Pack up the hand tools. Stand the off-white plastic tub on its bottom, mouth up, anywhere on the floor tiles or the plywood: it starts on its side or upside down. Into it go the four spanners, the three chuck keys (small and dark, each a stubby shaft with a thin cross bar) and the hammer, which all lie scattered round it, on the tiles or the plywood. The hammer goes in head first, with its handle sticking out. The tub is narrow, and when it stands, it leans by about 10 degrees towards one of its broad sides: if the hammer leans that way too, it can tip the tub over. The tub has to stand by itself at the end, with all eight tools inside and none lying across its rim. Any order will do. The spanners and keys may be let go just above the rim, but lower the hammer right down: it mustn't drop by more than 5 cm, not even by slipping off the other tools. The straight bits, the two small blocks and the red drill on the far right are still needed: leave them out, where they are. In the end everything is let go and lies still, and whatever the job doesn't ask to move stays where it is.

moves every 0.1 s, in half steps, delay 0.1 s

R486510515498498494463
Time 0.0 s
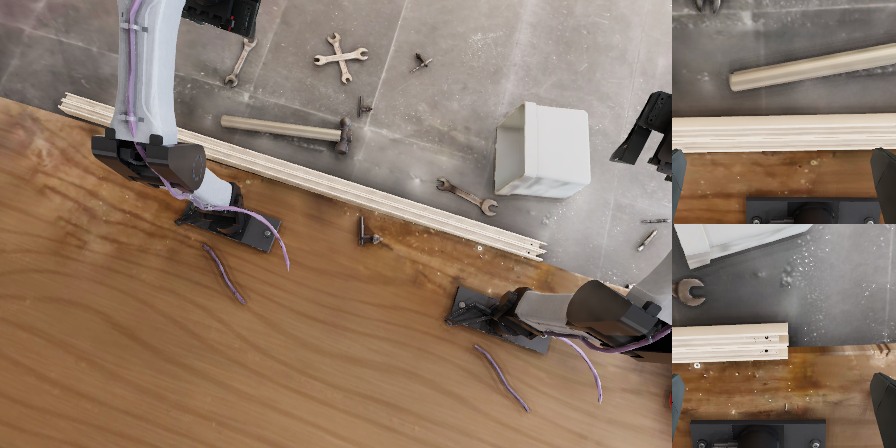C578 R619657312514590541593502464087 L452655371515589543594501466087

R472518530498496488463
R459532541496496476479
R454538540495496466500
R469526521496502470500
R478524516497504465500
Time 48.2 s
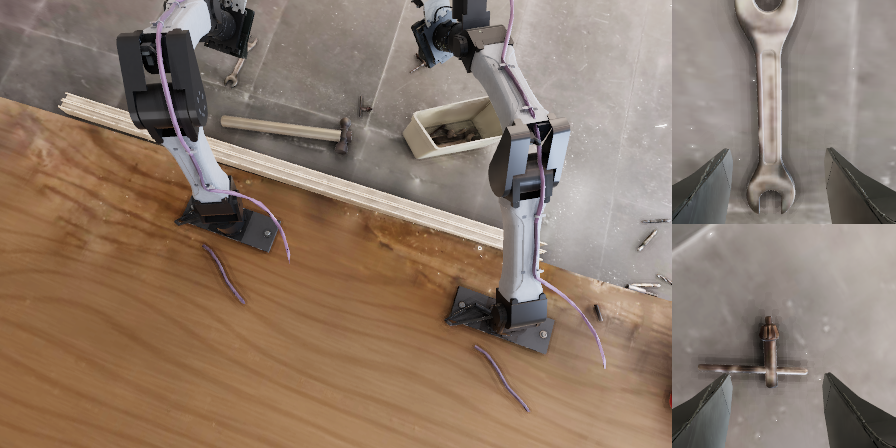C578 R549718406466572561581489558042 L440720404518588545593500463043

R496506501
R496506501
R496506501
R498506501
R498506501
R498506501
R498506501
R492528509494504508500
R489550516489508516500
R489560516489508516500
R494562506488506515500
R494544502492504509500
R492528507500502506500
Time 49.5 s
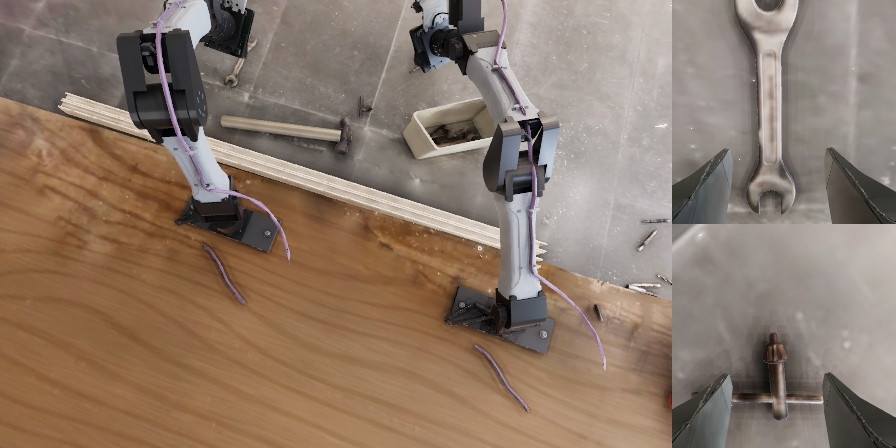C578 R548729407464574557584499555042 L440720404518588545593500463043

R494524506
R495534497
R496556489492500501460
R498566488492500501460
R498548488494500500479
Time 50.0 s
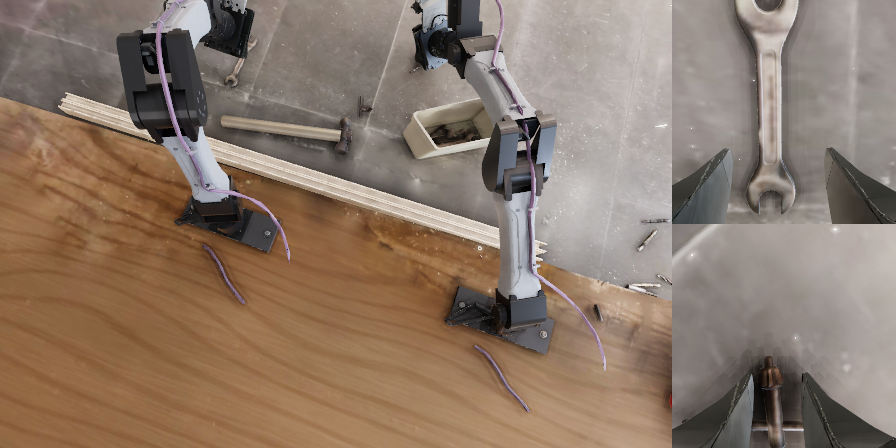C578 R547730411462569562584498554011 L440720404518588545593500463043

R501540483489500497490
R501532478487500498490
R501522478487500498490
R503494476487502498490
R504466475487504498490
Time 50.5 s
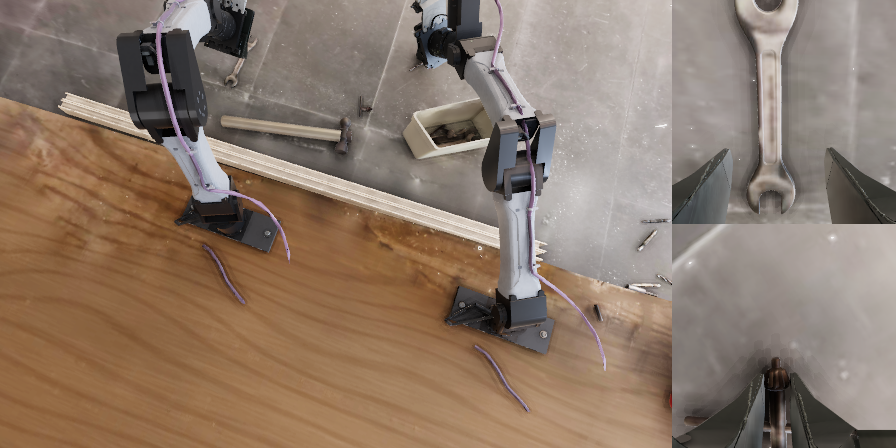C578 R548730408462572559584500554011 L440720404518588545593500463043

R510430465489508497490
R514392460492514496490
R519364449498518494490
R524344444503522495490
R526344432502522493490
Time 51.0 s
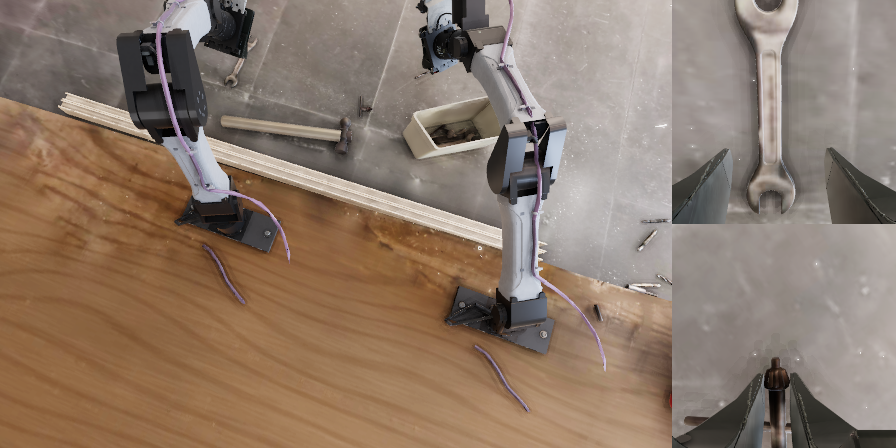C578 R551716397468579553588504547011 L440720404518588545593500463043

R527360424500522494490
R531382414496524493490
R531394410495524491490
R534396405496524493490
R535392402497524492490
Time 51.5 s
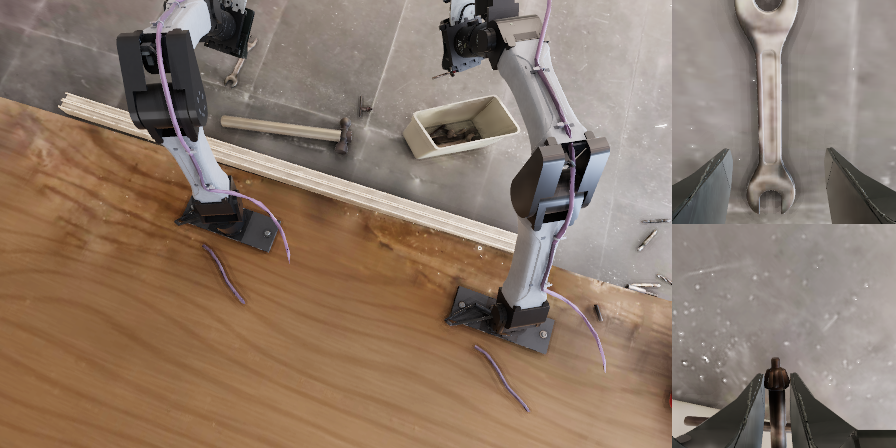C578 R557699382476583551593504536011 L440720404518588545593500463043

R532402407500522494490
R531416416502520493490
R530436418500518494490
R529460417497516492490
R528476419497516492490
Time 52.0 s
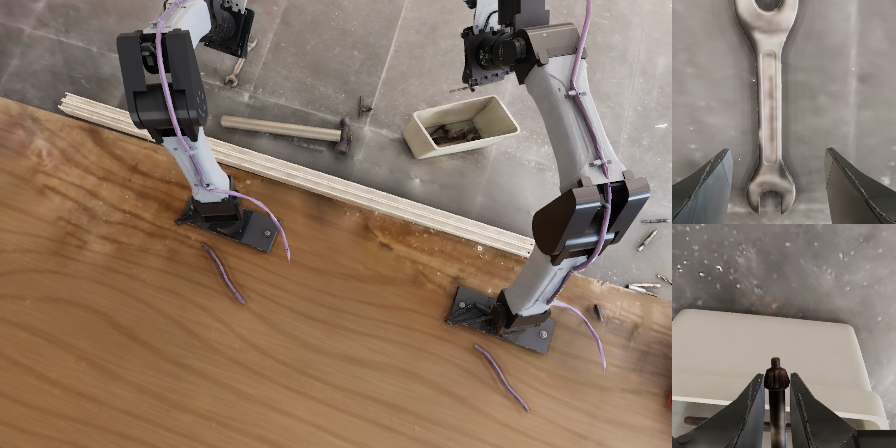C578 R562686364484585550597503525011 L440720404518588545593500463043

R526482426498514494490
R524484437500512494490
R518494454502510493490
R515502468502508493490
R510506480503508495490
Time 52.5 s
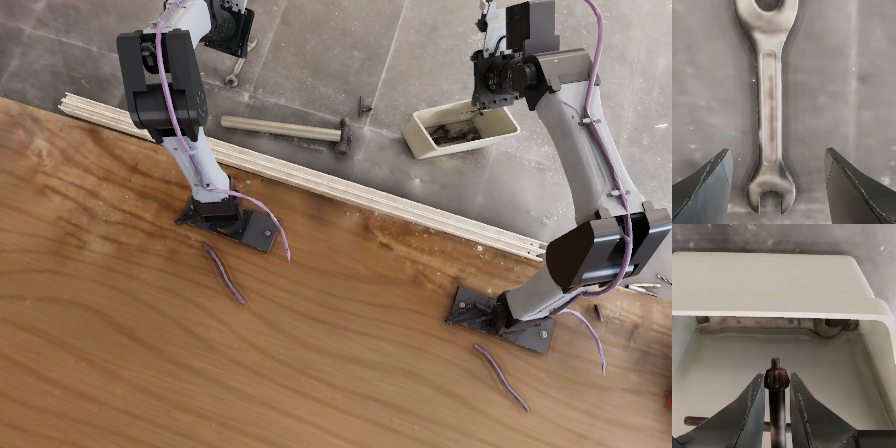C578 R565687355488587548598503520011 L440720404518588545593500463043

R509504482503506495490
R508498485504506494490
R506494487504504494490
R506492492503504495490
R504496494
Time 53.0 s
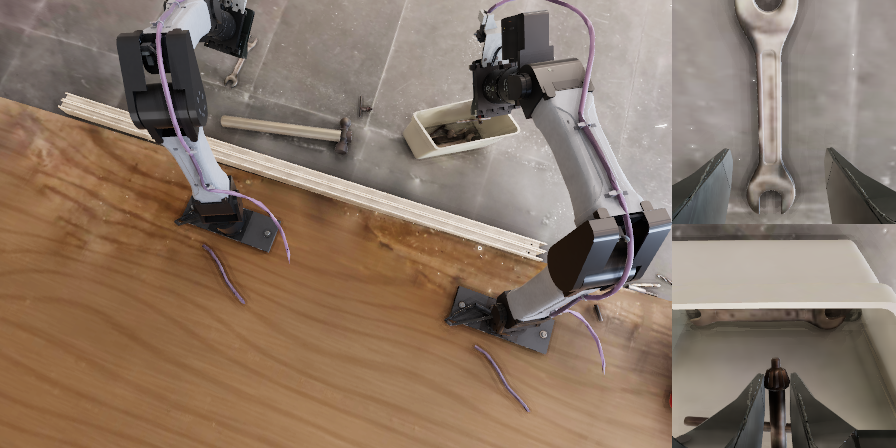C578 R566691353489588546598503518011 L440720404518588545593500463043

R504494494
R504494494
R504494492
R504492494
R504492494
R504492494
R504492494
R504492494
R504492494
R504492494
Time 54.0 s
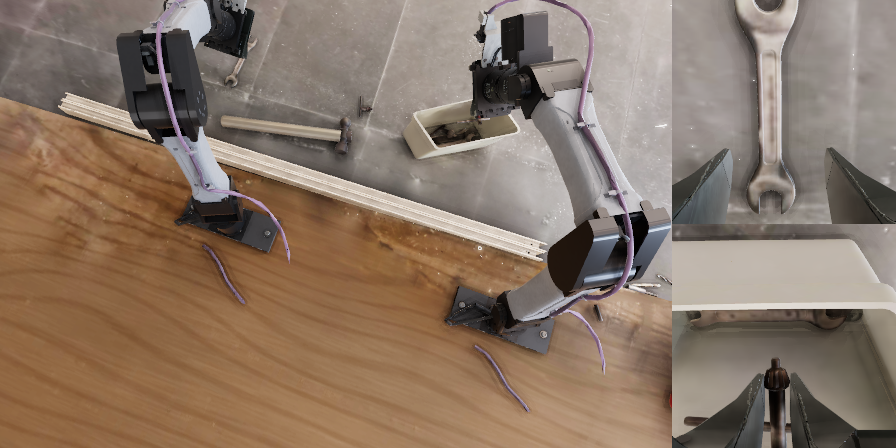C578 R566692353490588546598502517011 L440720404518588545593500463043

R504490494
R503488495
R501488497
R499490498
R497492499
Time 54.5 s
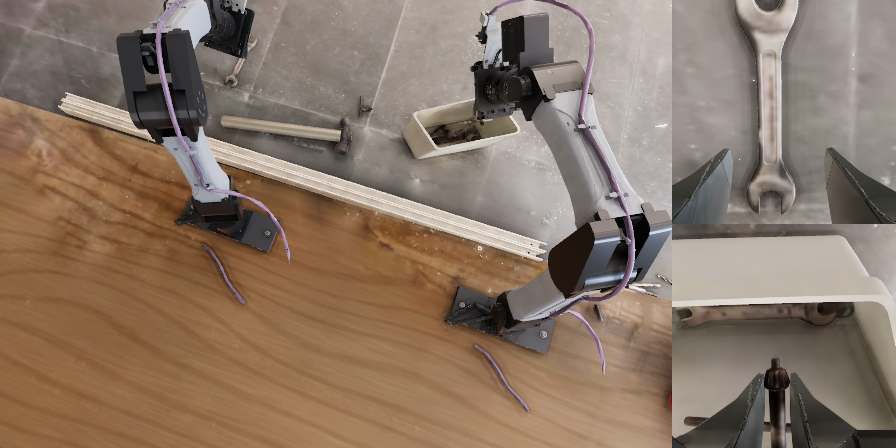C578 R567691353492588547599501516011 L440720404518588545593500463043

R497494497
R497494497
R497492497
R497492499
R497492499
R497492499500498500532 L496522506
R497492499500498500532 L490542509
R497490499502498499524 L492558503
R497490499 L496574493489502499500
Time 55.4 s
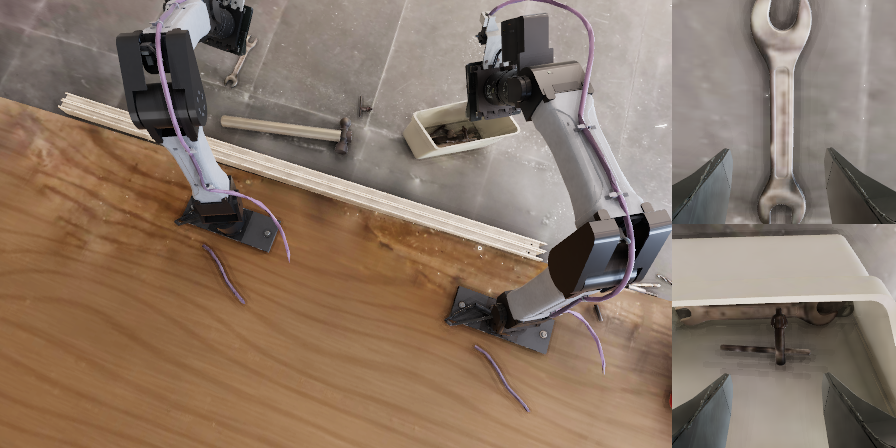C578 R567692353492588547599500516042 L438721407517585549593502465043

R513474489502502499500 L500572487489504499500
R527456480502506499500 L501564489491504499500
R548448467504512501500 L503554489491504499500
R565442468508516499500 L503550489491504499500
R568448465508518499500 L503546491493504498500
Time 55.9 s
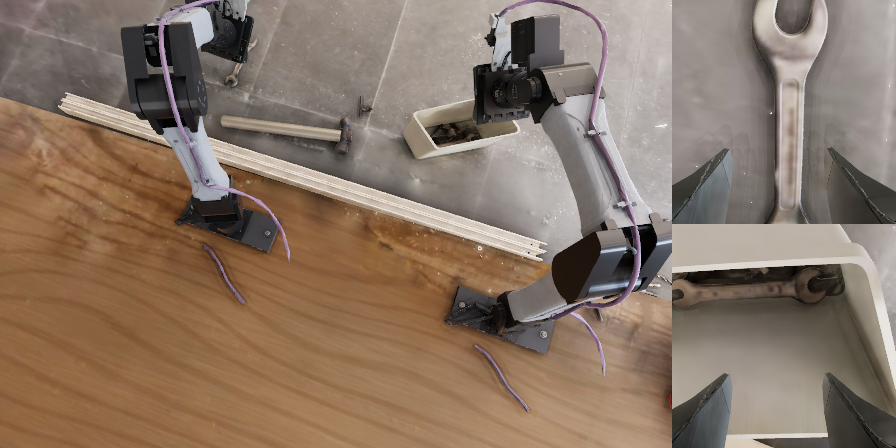C578 R574684348495587549600500510042 L438730407517586548594501465043

R565468460504516499500 L505538490493504498460
R560484459499514498500 L504532488491504499460
R560488457497514499500 L504528488491504499478
R558486458497514499500 L501530489492504501500
R558484460500514500500 L501528489492504501500
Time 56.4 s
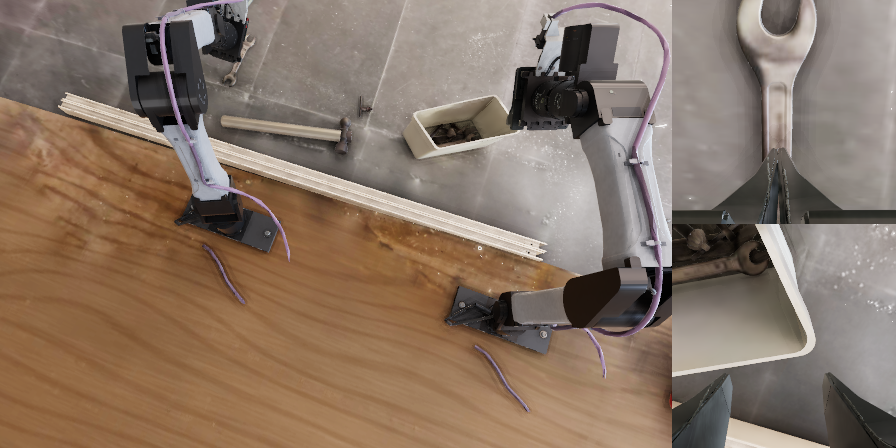C578 R585680342501586551600500498042 L438730407518586548593500465000

R558484460500512500500 L503528489492504501500
R554486459500510500500 L514502485492506503500
R550488460499508498500 L525474481494510502500
R534494470498504501500 L526468483497510503500
R529496473498504501500 L543452490504516505500
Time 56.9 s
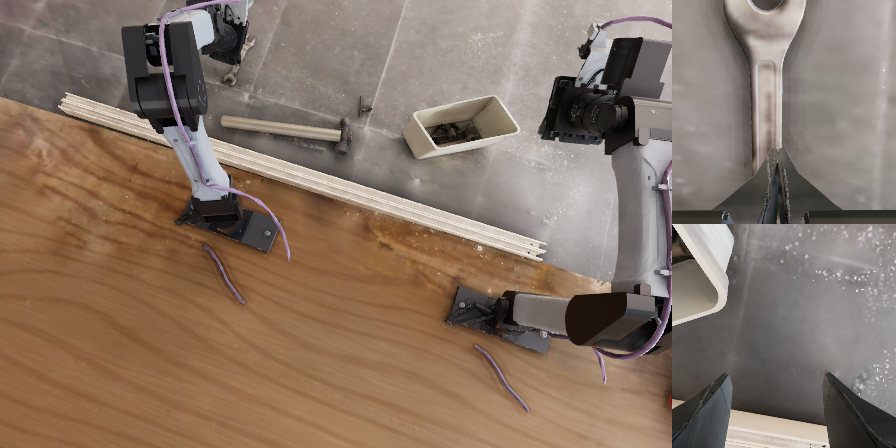C578 R598676335508585552599499487042 L439729403518588544593498464000

R527498474498504501500 L559440489508520506500
R530496471499504503500 L570434481508524506500
R520496477 L549452488508518506500
R520496477499500503500 L551464481506518506500
R519498475497500503500 L558470472504518507500
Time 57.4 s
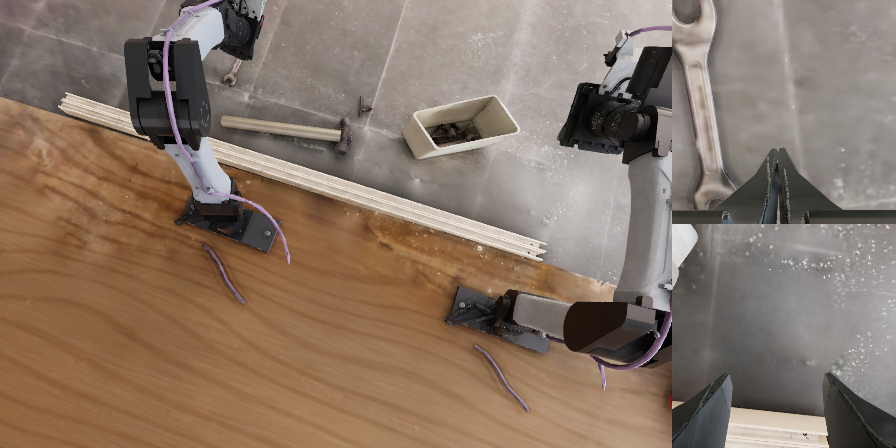C578 R604675332512584553598498481042 L449719401522586546589502455000

R529498472497502503500 L573466461503524508500
R518498479 L554472474504518505500
R516498480499500504500 L553474474504516505500
R520498477499500504500 L556476467503516508500
R527498472499504504500 L573470459503520508500
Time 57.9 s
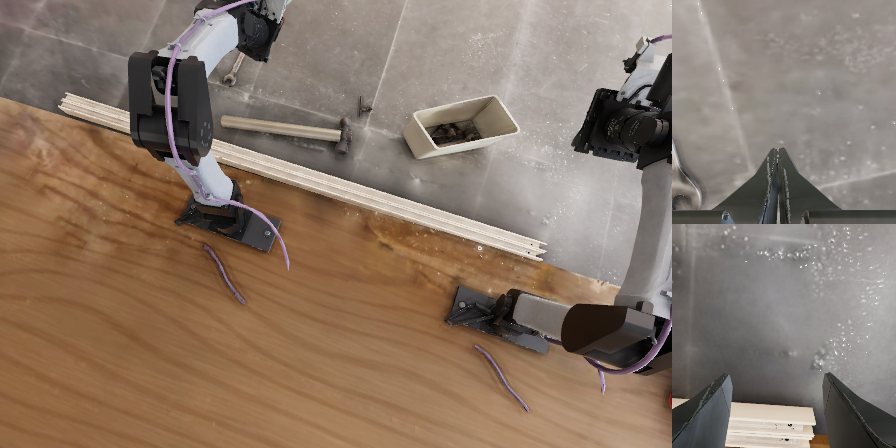C578 R611674328515584552597498476042 L461713396525585546583505444000

R516498478 L555476469504514505500
R509500482 L552476472504514505500
R509502482499498504500 L556476467503514508500
R513502481 L572470462504518507500
R506502485 L555472475506512504500
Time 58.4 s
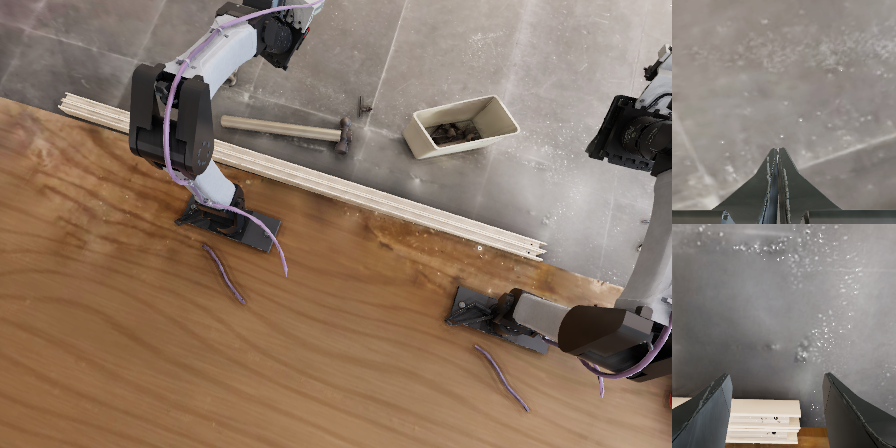C578 R616673324517584552596499471042 L475708388529585543574508433000

R504502488499498503500 L553466480508510504500
R504502488 L560462478508512504500
R510502484499500504500 L577452472509518503500
R506502485 L561454488511512501500
R499502490 L559452489511512501500
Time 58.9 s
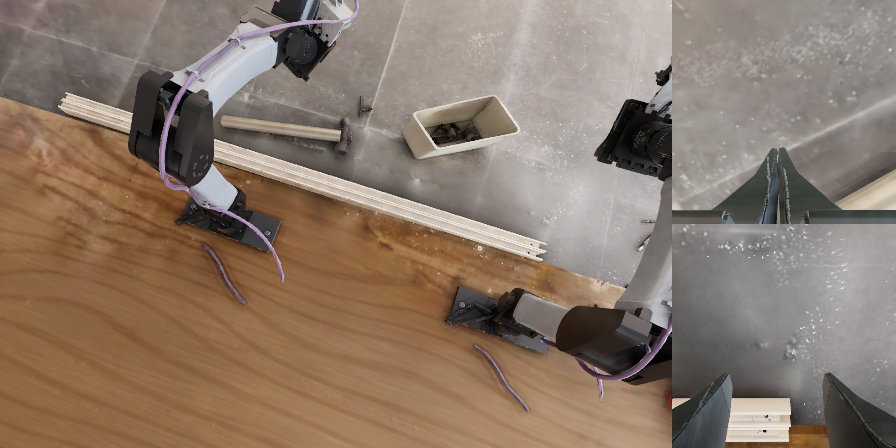C578 R619673322519584552595498468042 L486704382532585541566511425000

R492504494499494504500 L564454483509512503500
R492504494497494505500 L580450475511516503500
R492504494497494503500 L563458486511512501500
R492502496499494503500 L558464485509512503500
R493502498499494503500 L563464479508512504500
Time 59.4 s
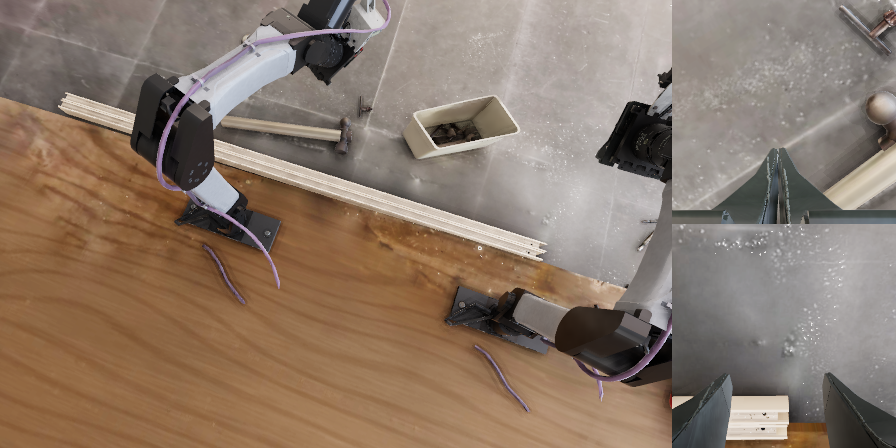C578 R619673322518584551595498469042 L497698377535584541558515420000

R493502498499494503500 L582460473509516503500
R493502498499496504500 L564474483506512504500
R493502498499496504500 L561484482504512507500
R493502498499496504500 L567484480504512507500
R493502498499494504500 L584476472506516506500
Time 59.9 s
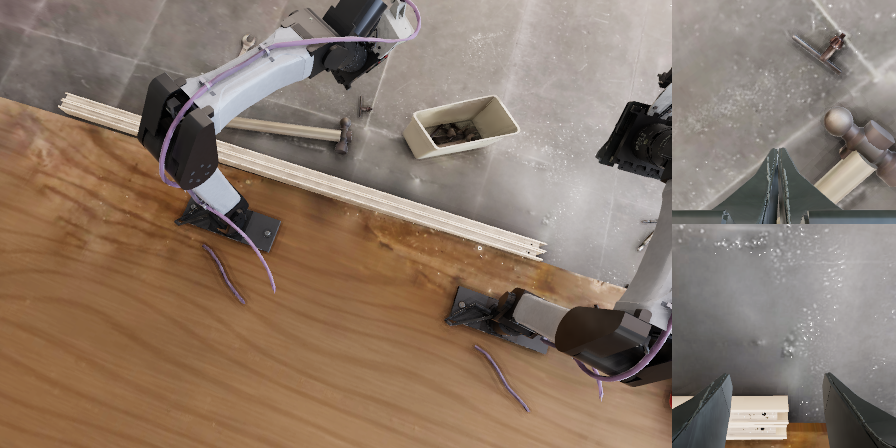C578 R619673322518584551595498469042 L510692371538583540548519415000

R493502498499496504500 L563480481506512504500
R495502497 L563484481506512504500
R495502497 L568484477506512506500
R495502497 L584480468506518506500
R495502497 L566486476506512504500
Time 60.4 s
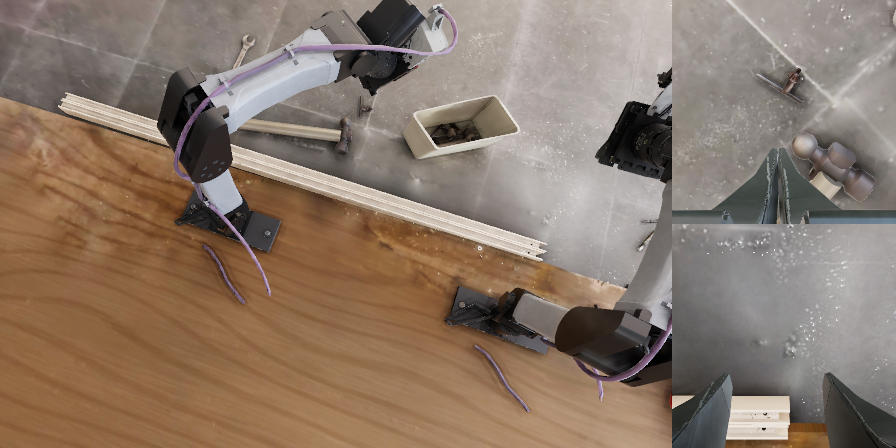C578 R618673322517584552595499469042 L523687365541583538538522410000

R495502497 L565486479508512504500
R495502497 L570484477508512506500
L587482469508518506500
L570488475508514504500
L568490475508514504500
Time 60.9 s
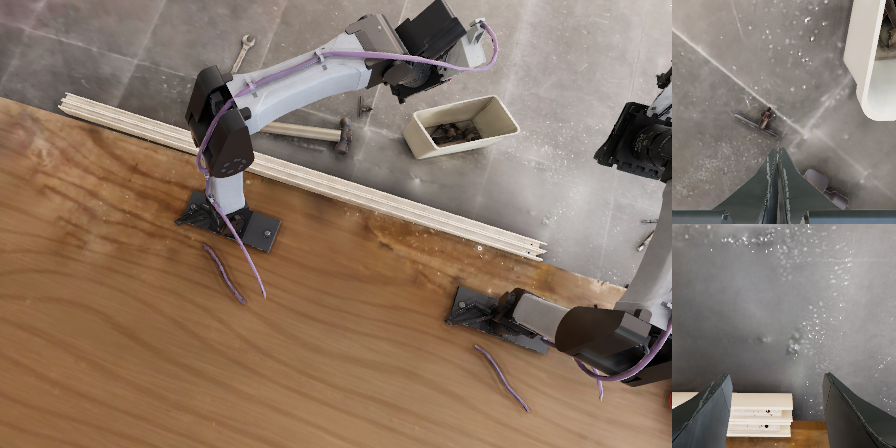C578 R618673322516584552595500470042 L537683359544582536528526408000

L573490472508516506500
L588490467508518506500
L570498470508516506500
L569504473508516506500
L569506473511518507500
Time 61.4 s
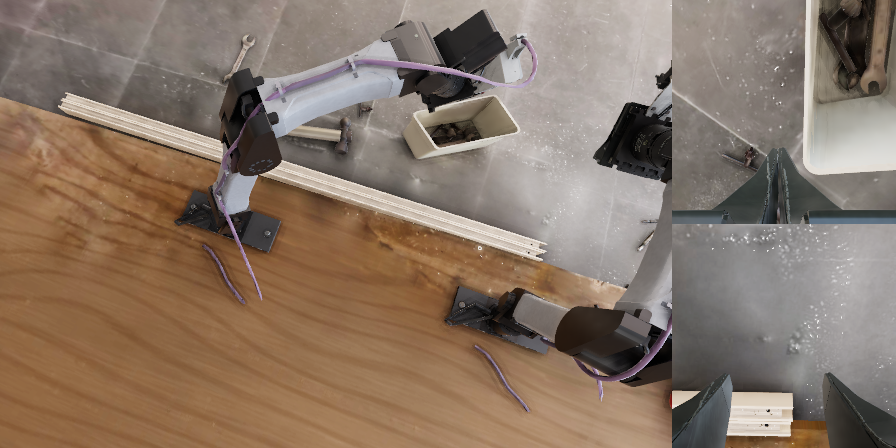C578 R618673322516584552596500471042 L550680353547581534520528406000

L575506471510520505500
L566512470509518508500
L546512480508514506500
L535518486508512506500
L530524488508510506500
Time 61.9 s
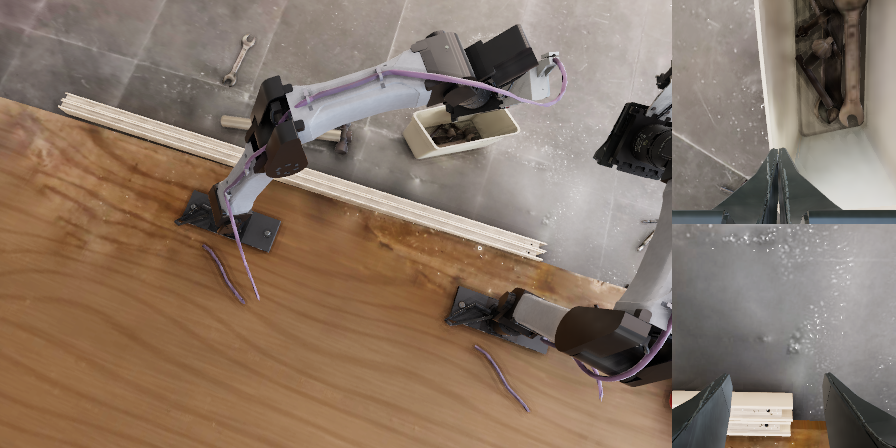C578 R618673322516584552596500471042 L559681350549581532512530406000

L532528487508510506500
L531530486506510506500
L527528487506510506500
L525522492506508504500
L518522492506508504500
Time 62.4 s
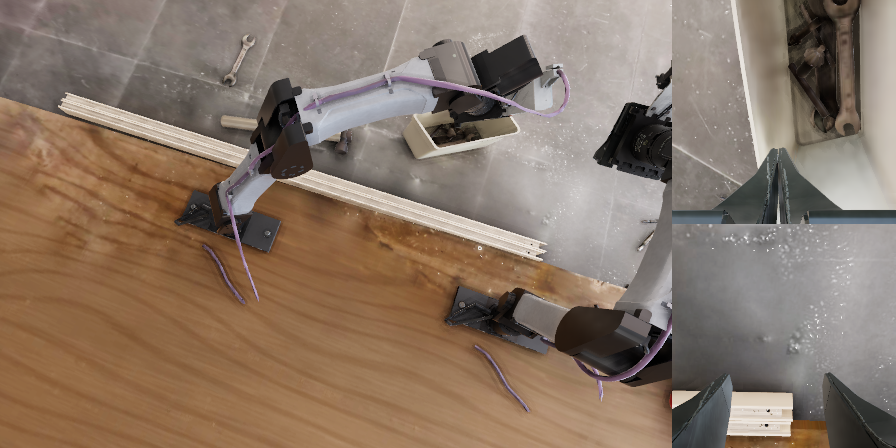C578 R618673322516584552596500471042 L561684348548581532509532406000

L514524491504506507500
L509530489503506509500
L507532489503506509500
L507532489503506509500
L507532489503506509500
L507530489503506509500
L507530489503506509500
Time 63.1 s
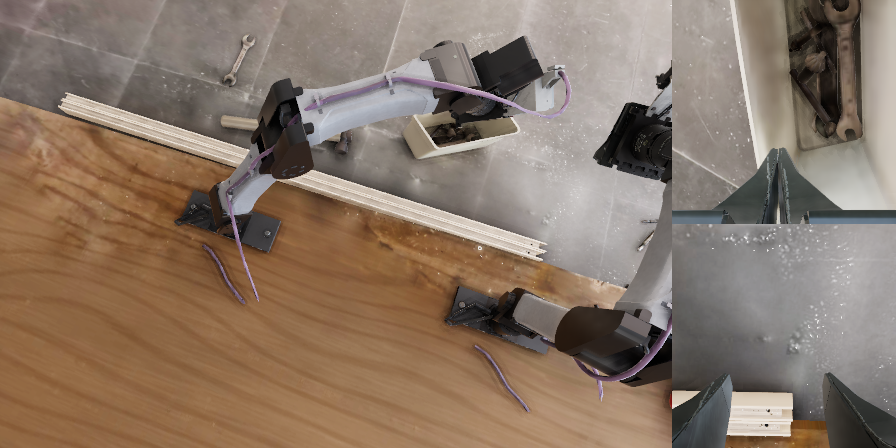C578 R618673322516584552596500471042 L562684348549581532508533406000

L506528492503504508500
L504526494503502508500
L503524495501502508500
L504522494501502508500
L504520494502502506500
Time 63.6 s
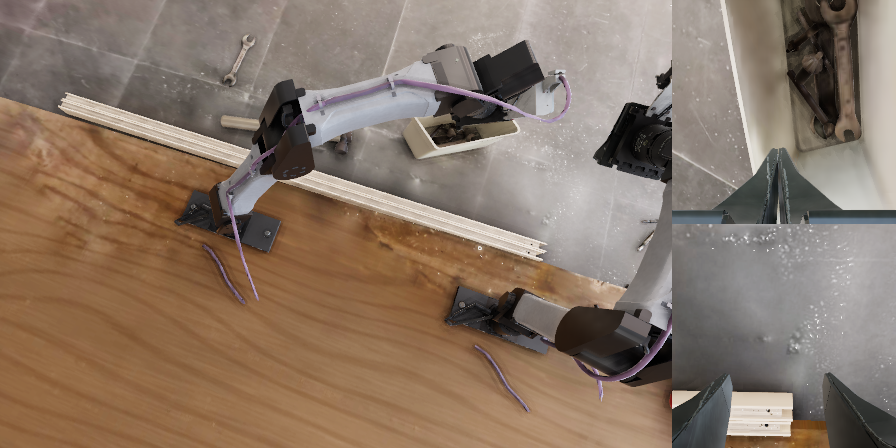C578 R618673322516584552596500471042 L562685348548582532507533406000

L507516496
L505512496
L504514494
L503514495502502506500
L503514495502502506500
L504512494
L504514494502502506500
L504514494
L504512494
L504512494
L504512494
L485500505501498504540
L463486514499494503540
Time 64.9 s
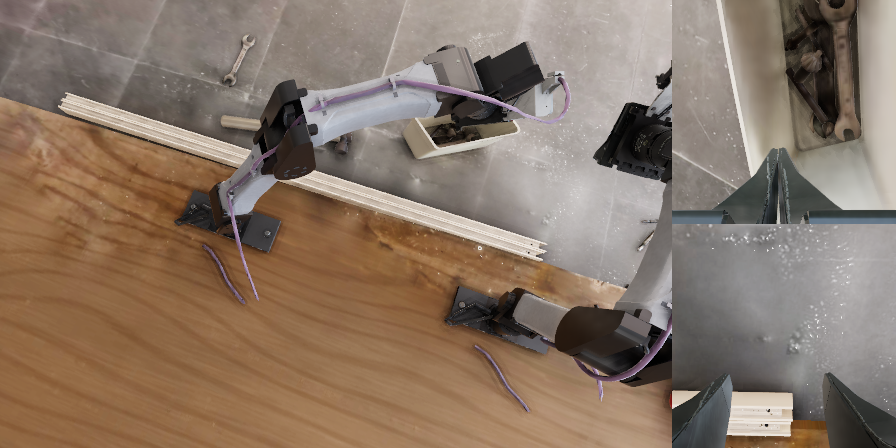C578 R618673322516584552596500471042 L562686348547582532507533406012

L439482526498488501529
L421470535497484497500
L412452546496478489500
L415454547497476484500
L416466540496476487500
